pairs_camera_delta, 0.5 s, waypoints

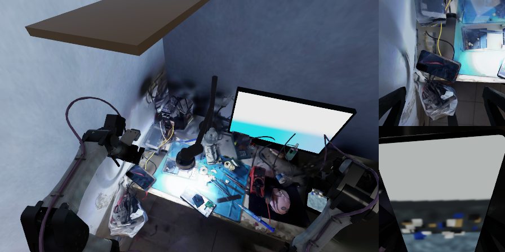R 601 328 860, -1 71 71, 86 36 -35, 80. L -242 124 769, 12 35 93, 96 20 -20, 89. Camera 879, -1 -69 -72

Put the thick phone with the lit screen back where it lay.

R: position x=+1 y=-4 z=-2 rotation rx=+1.2 ry=+0.2 rz=-0.8 grip=-20 | L: position x=+0 y=+0 z=+0 rotation rx=+0.2 ry=+0.2 rz=+0.2 grip=+1
